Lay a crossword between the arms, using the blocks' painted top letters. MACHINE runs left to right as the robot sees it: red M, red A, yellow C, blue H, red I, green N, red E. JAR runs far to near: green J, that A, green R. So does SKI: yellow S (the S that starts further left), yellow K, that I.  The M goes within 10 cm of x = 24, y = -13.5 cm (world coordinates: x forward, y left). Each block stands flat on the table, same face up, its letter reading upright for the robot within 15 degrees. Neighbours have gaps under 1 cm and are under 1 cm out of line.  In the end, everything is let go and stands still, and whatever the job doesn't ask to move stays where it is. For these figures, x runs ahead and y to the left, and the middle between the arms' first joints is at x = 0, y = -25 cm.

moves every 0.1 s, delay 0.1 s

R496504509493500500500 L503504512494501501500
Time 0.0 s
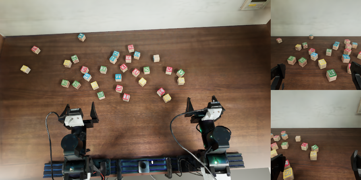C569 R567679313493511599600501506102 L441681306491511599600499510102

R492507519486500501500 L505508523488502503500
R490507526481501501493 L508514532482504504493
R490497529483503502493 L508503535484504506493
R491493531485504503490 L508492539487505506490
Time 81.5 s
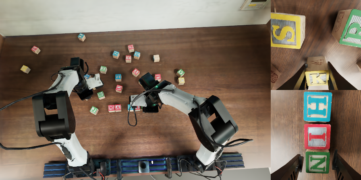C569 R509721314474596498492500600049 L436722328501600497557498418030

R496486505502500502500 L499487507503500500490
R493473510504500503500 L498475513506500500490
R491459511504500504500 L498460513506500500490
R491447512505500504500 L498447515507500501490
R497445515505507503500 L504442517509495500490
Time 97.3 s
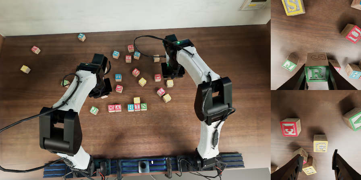C569 R541705349501600499600499510049 L462705321501600502596498528030

R481477512505501502506 L527489471503506499490
R481485512503501502505 L527490471504506499490
R482491510 L526491472504505498490
R481494510 L526494472504505498490
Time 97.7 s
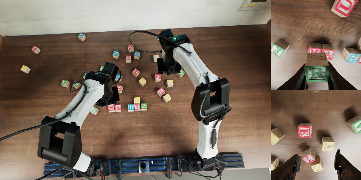C569 R536701351500600501600500510057 L470704311501600500598499521030

R480494510 L526495473504505498490
R481493510502501502500 L525496476504505498490
R483493509502501502500 L523496479504505498490
R489501506501502501500 L512501488504504498490
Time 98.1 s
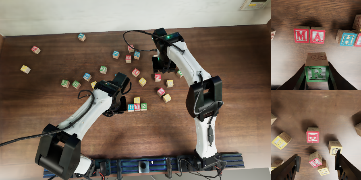C569 R531702353500600501599500510057 L477705303501600500599499515030

R493507504 L503504495503503499490
R497511501499501500500 L497505499502503499490
R498510500 L497503501502503499490
R499512498 L497503501501504499490
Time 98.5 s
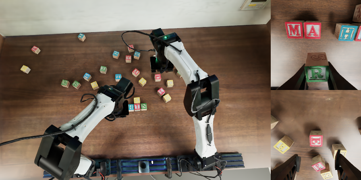C569 R529705354500600501600500509057 L479708300501600500599499512030

R499511499498501500500 L497504501501504500490
R499510498 L497505501501504500490
R499509499498501500500 L496506500500504500490
R499508499 L496506501500503500490
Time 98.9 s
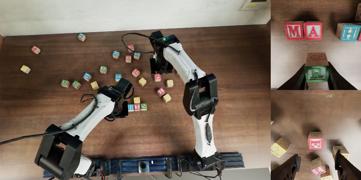C569 R530709354501600499600499509057 L478710300501600499599499510030

R498508499499500500500 L496506501500503500490
R498506499 L497504501500503500490
R499504499 L498502501
R498502499
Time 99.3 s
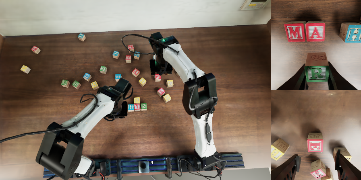C569 R530711354501600498600499509057 L477711300500600498600500509030

R498501500
hold
hold
hold
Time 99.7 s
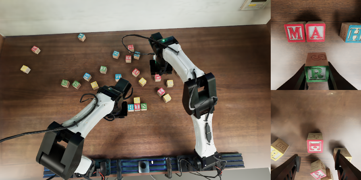C569 R530711354501600498600499509057 L477712300500600498600500508030

hold
hold
hold
hold
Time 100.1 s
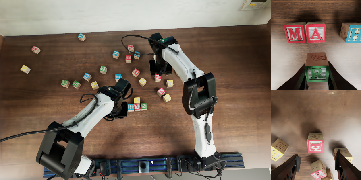C569 R529711354501600498600499509057 L477712300500600498600500507030

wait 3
R499502501 L500500501
R498506501 L500502502
R498508500500499500500 L499503502
R499510497 L499503501
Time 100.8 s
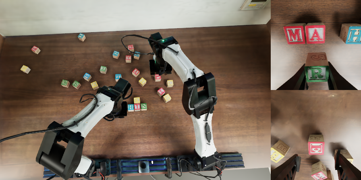C569 R529712355501600500600499509057 L477712301501600499600499507030

R500511496 L499504501
R501513495498498499500 L500505501
R502512495497498499500 L500505500
R502510495497499499500 L499505499
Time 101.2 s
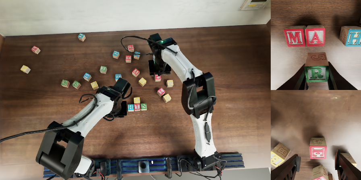C569 R528714355501600500600499509057 L477713301501600500600499507030

R502507495 L499505499
R502504496 L499504499
R502503496 L499504499
R502503496 L499504498
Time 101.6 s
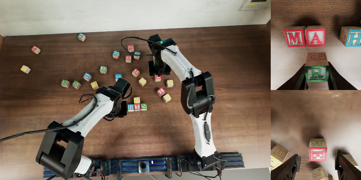C569 R528715355501600499600499509057 L477713301502600500600498507030

R502503496 L499504498
R501501498 L500504499
L500502499
hold
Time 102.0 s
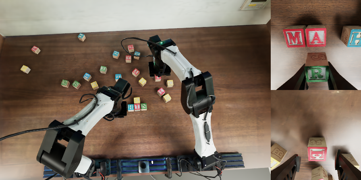C569 R529716354501600498600499510057 L476714301501600499600499507030

hold
R501503499 L500505501
R501506499 L500509501
R501508499 L499513500
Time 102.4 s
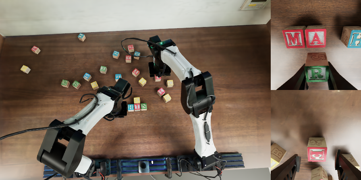C569 R529717353502600497599499510057 L477714301501600499600499507030

R500507500 L498513500
R500506501 L499511501
R500504501 L499508500
R500505501 L499508500
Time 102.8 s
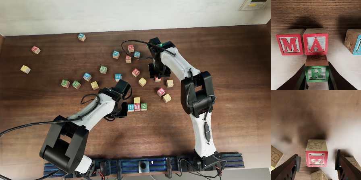C569 R529719353501600498599499510057 L477719302501600499600499507030

R500506501 L499508501
R500507501 L499509502
R500507501 L499507501
R500506500 L499504500
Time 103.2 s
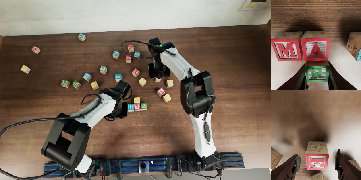C569 R529720354501600498599499510057 L477721302501600499600499507030

R500504500
R500503500
R500503500
R500503500
R500503500
R500502500
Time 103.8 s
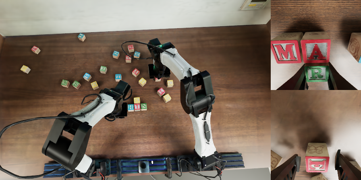C569 R529721354501600498599499510057 L476722302501600499600499507030

hold
hold
hold
hold
R500500501501500500460 L500500500501500500520
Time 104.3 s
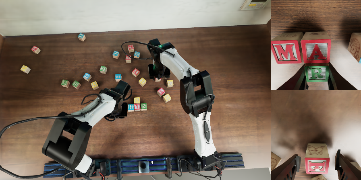C569 R529722353502600497599499510057 L476722302501600499600499507030

R500500501501500500460 L500500500501500500520
R501500499500500500477 L500500500500500500514
R501499499500500500485
R500499499500500500485
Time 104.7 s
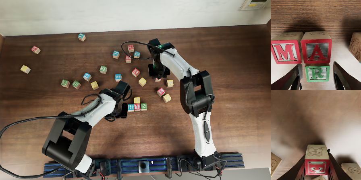C569 R529722354501600498599499510029 L476722302501600499600499507049

R500499499500500500485
R498485504502500501490 L502488505502500499500
R496470509505500502490 L504477508503500498500
R496456511505500502490 L505463510504500498500
R495443513506500503490 L507450514506500497500
R493445510508493503490 L504454515507502496500
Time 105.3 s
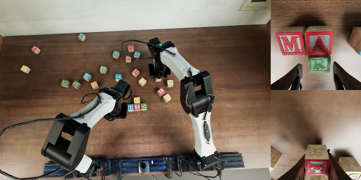C569 R529718353502600496599498510029 L476717301499600496600501507049

R493453503508486503490 L500464514507504497500
R493458494507479503490 L493473511505507498500
R492459488507475503490 L490476510505508498500
R493464481506474502490 L487477512506510498500
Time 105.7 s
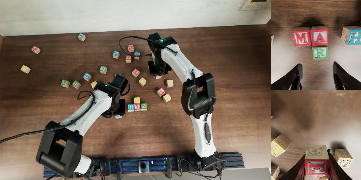C569 R528710352501600498597499522029 L474709303500600498600500504049

R494471479505473502490 L486478513506510498500
R494475480505473502490 L485481513505511498505
R494477480505473502490 L484483512505511499505
R493478480505472502490 L483484511505512499500
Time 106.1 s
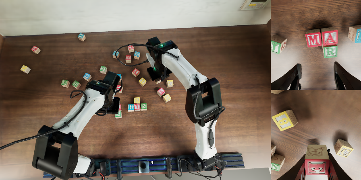C569 R527706343502600498587500549029 L467706305501600498600499495053

R493478480506472502490 L483485511506512499500
R492480480506472502490 L482486511506512499500
R493481480506473502490 L482488510505512499500
R493482480506473502490 L482490508504512500505
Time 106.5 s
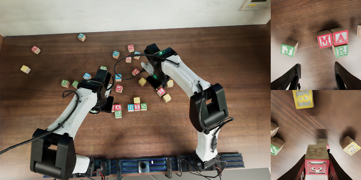C569 R525705334501600499570500571029 L460705306501600500599499486053

R494483480505473502490 L482491508504512500505
R494484480505473502490 L482492508504512500500
R494486480505473503490 L481493508504512500500
R494487480505473503490 L481494508504512500500
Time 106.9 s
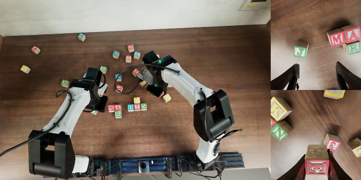C569 R524705326501600499550500587029 L454705308501600500597499477058

R494487480505473502490 L482494509504512500500
R493487482505472502490 L483495508504512500500
R493487484505472503490 L485496508504512500500
R493494489504475502490 L491502505502511500500
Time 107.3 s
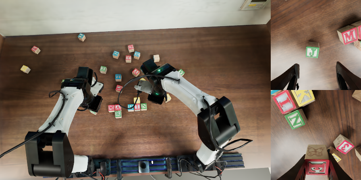C569 R523706319501600499524500597029 L447705309501600502595500468058

R493499493503478501490 L497507501500510500500
R493502495502482501490 L500511498498508500500
R495501497502486501490 L500512496497506500500
R496501498502489501490 L500511496498504500500
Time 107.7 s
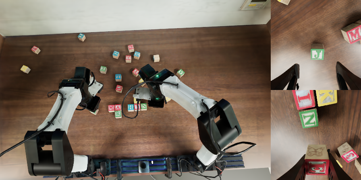C569 R521708316501600500507500600029 L446707310501600502592500461058

R496501499502491500490 L500509497498503500500
R496501499501491500490 L500509496498503499500
R496502499501492500490 L500509497498503499500
R496504499500492500490 L500509496498502500500
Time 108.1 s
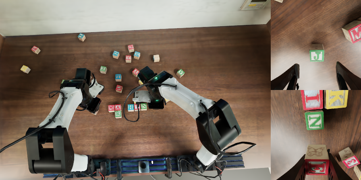C569 R521710315500600500498500600029 L446710309501600501591499458058

R497505498500493499490 L501508497498502500500
R497503499500495499490 L501506497
R498501500501497500490 L501504498
R498499502 L501503499
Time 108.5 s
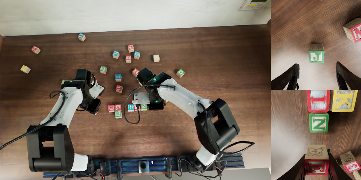C569 R520711314501600499493501600029 L446711309501600499590499457058

R499499502 L501502499
R499498503 L501502499
R499497502 L501502499
R499497502
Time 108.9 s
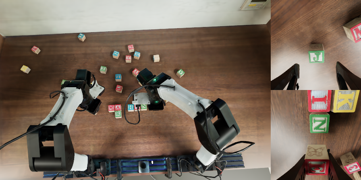C569 R520712314501600499492501600029 L446711308501600499590499457058

R498497502
R498498502
R498498502
R499498502
R499498502
R499498502
R498499502 L500504500
R497501503 L500507501
R496502503 L500509500
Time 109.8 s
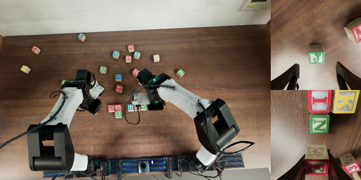C569 R520712314501600499492501600029 L446712309501600499590499457058

R497503502 L500507499499499500500
R497504502 L500507499
R498505501 L499507500
R498506501 L499507500
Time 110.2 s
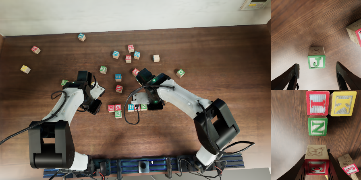C569 R519712314500600501491499600029 L446716309501600499590498457058

R499505501 L500504499
R500505500
R500504500
R500504500
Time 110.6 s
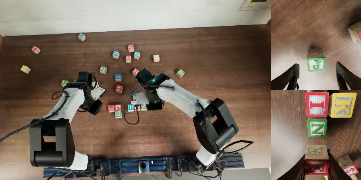C569 R518712315500600500491500600029 L446717308501600498590498457058

R500504500
R500503500
hold
hold
R499504501 L500503500
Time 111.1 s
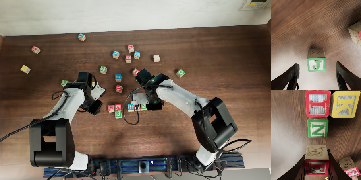C569 R519713314500600500491500600029 L446717308501600498590498457058

R499509500 L500507500
R499513499 L500509499
R501515496 L500509498
R503516493497501498490 L500508498
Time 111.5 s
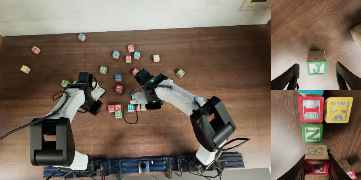C569 R517715316499600502491498600029 L446719309501600499590498457058

R505514491497501497490 L500506499
R505514492497501498490 L500506499
R505514493497501498490 L500506500
R505515493497501498490 L500507500
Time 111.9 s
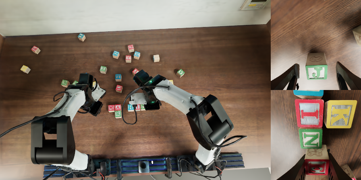C569 R516718317499600502491498600029 L446721309501600499590498457058

R505513492497501498490 L500505500
R506509491497501498490 L500503499
R506507492498501498490
R506506492
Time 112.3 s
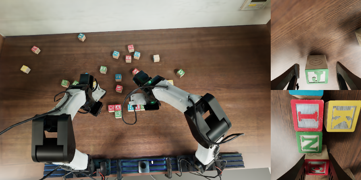C569 R516720317499600502491498600029 L446722309501600499590498457058

R506506492
R506506492497500498490
R504504494
R503502497
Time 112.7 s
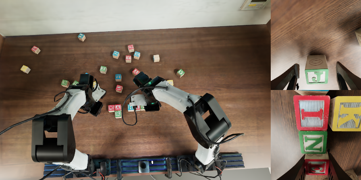C569 R516721315500600501491499600029 L446722309501600499590498457058

R503502497
R502501498
R501501498
hold
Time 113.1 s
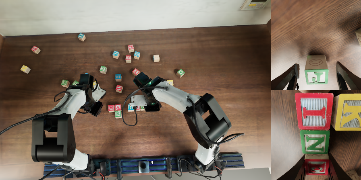C569 R517721315501600500491500600029 L446722308501600499590498457058

hold
R501500500500500500521 L500500500500500500460
R500500500500500500521 L500500500500500500460
R501500500500500500515 L500500500500500500477
L500500500500500500484
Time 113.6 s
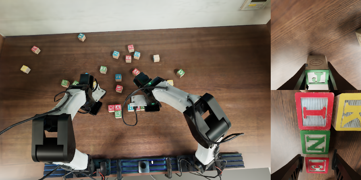C569 R517721315501600500491500600049 L446722308501600499590498457030

L500500500500500500484
L500500500500500500484
R497488505502500502500 L500489507503500500490
R493475509504500503500 L500479514505500500490
R493461510504500503500 L500464514505500500490
R490448514506500505500 L500451516507500500490
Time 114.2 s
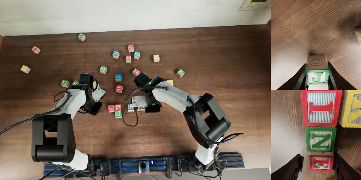C569 R518720313503600497491503600049 L446721308501600497590497457030

R493444520508500506500 L503450519509497500490
R498445524508500506500 L507455520509494499490
R507454530508500506500 L512463520507491499490
R515461535507500505500 L518467519506489499490
